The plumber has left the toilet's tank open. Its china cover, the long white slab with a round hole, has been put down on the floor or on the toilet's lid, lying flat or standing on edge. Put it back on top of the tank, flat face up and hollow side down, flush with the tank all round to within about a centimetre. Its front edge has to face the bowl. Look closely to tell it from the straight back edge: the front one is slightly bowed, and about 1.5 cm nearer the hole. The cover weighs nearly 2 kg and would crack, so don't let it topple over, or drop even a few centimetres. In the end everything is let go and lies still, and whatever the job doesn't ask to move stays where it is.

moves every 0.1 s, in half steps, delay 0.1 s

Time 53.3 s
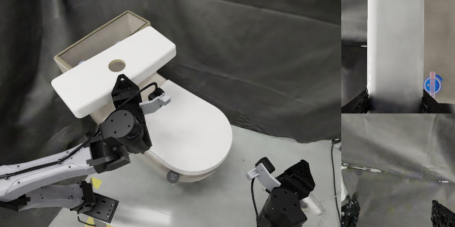C560 R593646294566516574509401513070 L467608348465499594500600501038

L550444591517524495490
L569458572517534495490
L571462581519538493490
L566464592521538490490
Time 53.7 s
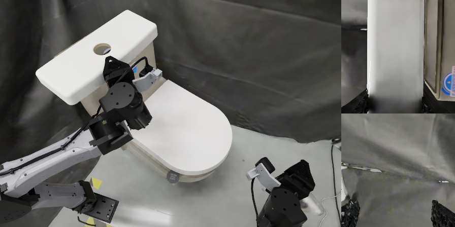C560 R593646294566516574509401513070 L461604355453499588498600500038

L561462609522536488490
L553470619524536486490
L553478611524538484490
L557482600523542482490
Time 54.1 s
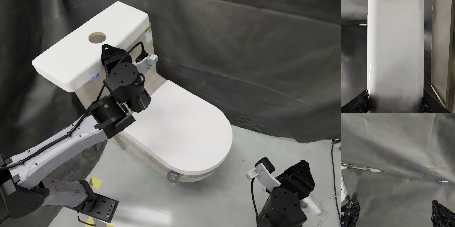C560 R593646294566516574509401513070 L456604367445498584495600498038

L562478589525544478490
L569470570526546475490
L565464562530546473490
L558460555531542468490
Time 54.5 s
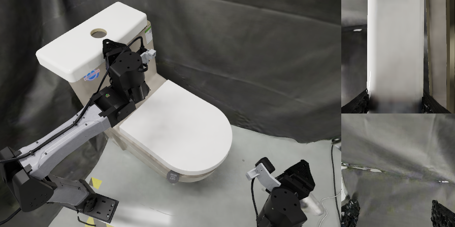C560 R593646294566516574509401513070 L456608374448500585490599493038

L549456552535536466490
L541452548536532461490
L538446542538528461490
L533440539540526459490
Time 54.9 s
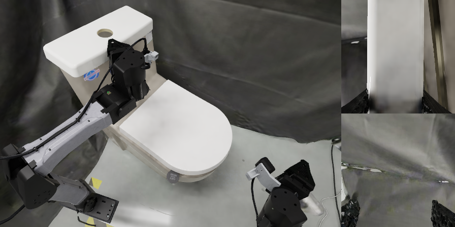C560 R593646294566516574509401513070 L457612379452503588487599490038

L530436535541524456490
L530432533541522456490
L531430529542522458490
L533428525542522458490
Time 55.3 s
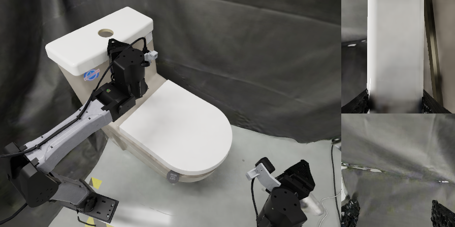C560 R593646294566516574509401513070 L457613381453504588489599490038

L534428523542522460490
L534428521542522460490
L534428521542522460490
L534428521542522460490
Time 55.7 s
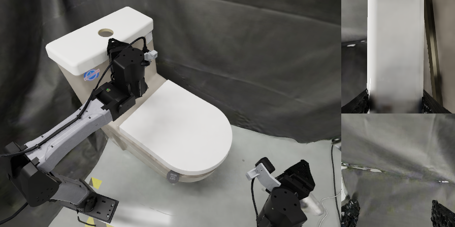C560 R593646294566516574509401513070 L457613382453504588490599490038

L532428519540520461490
L527428514540518463490
L517428505539514465490
L508432499535508470490
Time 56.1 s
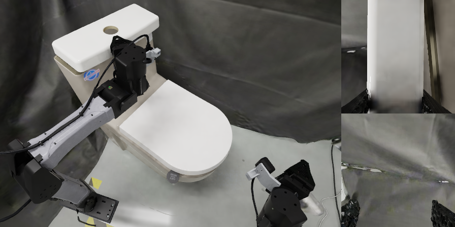C560 R593646294566516574509401513070 L461613385460505592494599492038

L501434496535502470490
L495434493534500472490
L493434493534498472490
L493438493532498472490
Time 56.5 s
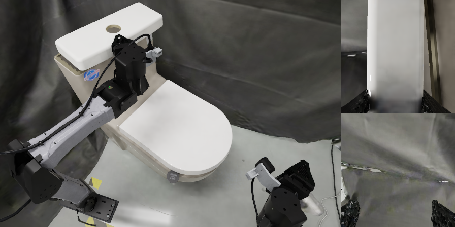C560 R593646294566516574509401513070 L462612385462504592495600494038

L493440493530498475490
L493442493530498475490
L495446493530498475490
L495446493529498477490
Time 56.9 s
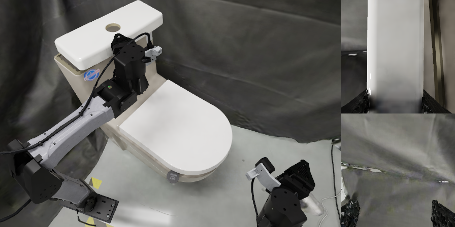C560 R593646294566516574509401513070 L462611385462503592496600495038

L495446493529498477490
L495448495529498477490
L495448495529500477490
L497448494529500477490
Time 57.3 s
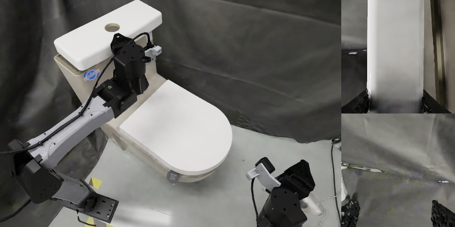C560 R593646294566516574509401513070 L461611385461503592496600495038

L497450496529502477490
L497450496527502477490
L497450496527500477490
L499452496527502477490
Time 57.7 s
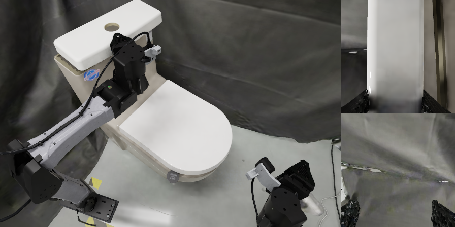C560 R593646294566516574509401513070 L461611385461503592497600496038

L497466496527500479490
L496482499527496481490
L496498499527496481490
L496516499526494483490
L496522499520496484490
L500520500516498487490
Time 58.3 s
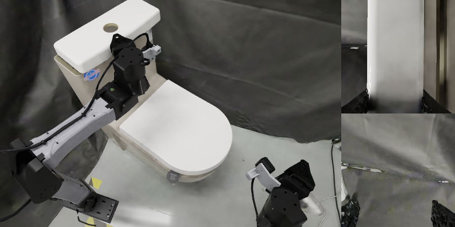C560 R593646294566516574509401513070 L460613384457500590498600500038

L502510502518502487490
L506508501520504484490
L507510503518506487490
L509514503516506487490
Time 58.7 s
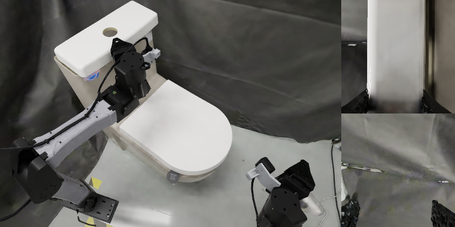C560 R593646294566516574509401513070 L460615384456499590498600500038

L509522503512506490490
L509526503509506492490
L509528505509506494490
L509520505509508492490
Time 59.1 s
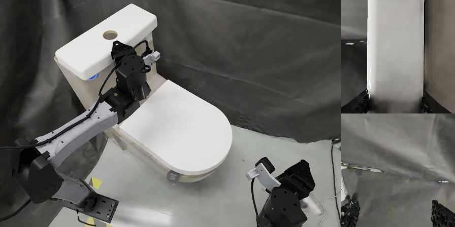C560 R593646294566516574509401513070 L459618384455500589497600499038

L509520505509508492490
L511522504507508495490
L511528504505508495490
L511534504504506497490
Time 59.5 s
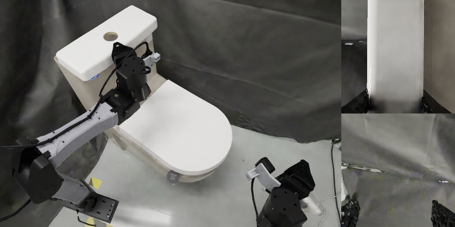C560 R593646294566516574509401513070 L459619384455500589498600499038

L511536504502506498490
L511534504502508500490
L509534505502508500490
L511532504502508500490
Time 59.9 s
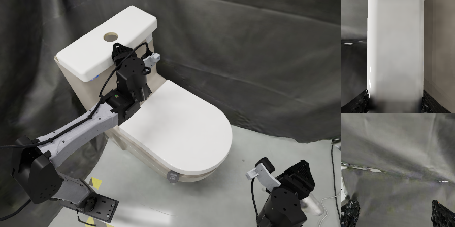C560 R593646294566516574509401513070 L459619384455499589499600500038

L511532504502508500490
L511532504502508500490
L511532504502506500490
L511530504500506500490
